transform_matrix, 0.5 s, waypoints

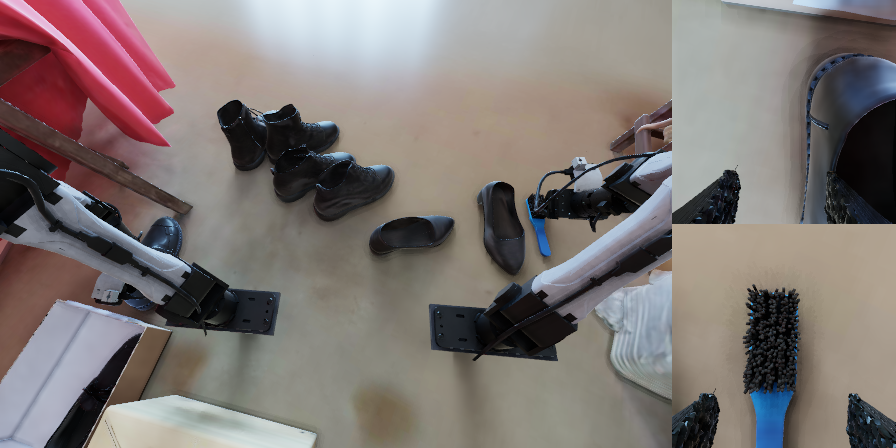R 324 -499 76, 42 -1 -91, 1 -100 2, 65. L 65 472 91, -23 7 -97, 7 100 5, 44. Camera -78 -1 719, 44 8 -89, 9 -100 -4
right matrix: 0.908 0.005 0.419 0.324 0.012 -1.000 -0.015 -0.499 0.419 0.019 -0.908 0.076; gripper: 0.065
left matrix: -0.971 0.070 -0.230 0.065 0.057 0.996 0.065 0.472 0.234 0.050 -0.971 0.091; gripper: 0.044

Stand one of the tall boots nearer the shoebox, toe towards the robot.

right matrix: 0.906 0.004 0.423 0.324 0.014 -1.000 -0.019 -0.498 0.423 0.023 -0.906 0.076; gripper: 0.066
left matrix: -0.972 0.064 -0.228 0.065 0.051 0.997 0.064 0.472 0.231 0.051 -0.972 0.092; gripper: 0.048
